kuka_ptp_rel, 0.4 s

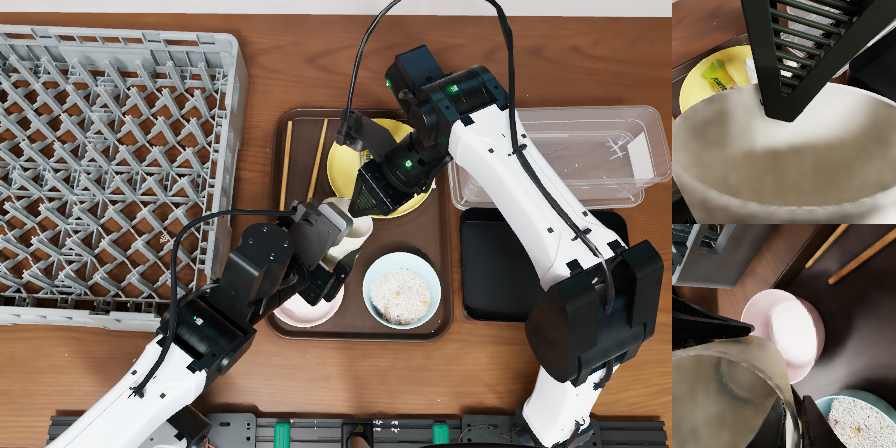R joints 27 112 102 -78 -36 -16, 298 4 184, -23 55 -81, 60 -57 -56, 7. L joints -37 60 32 -5 7 3, 261 36 172, 62 -58 -52, -68 -73 1, 69. Camera 26 34 896, 33 0 -94, 1 -100 0

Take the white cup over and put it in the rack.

R: PTP_REL {A1 0.03, A2 -0.03, A3 -0.09, A4 -0.32, A5 -0.07, A6 0.03}
R: GRIP(26.1)
L: PTP_REL {A1 0.09, A2 0.32, A3 0.48, A4 -0.08, A5 0.29, A6 0.20}
L: GRIP(55.2)
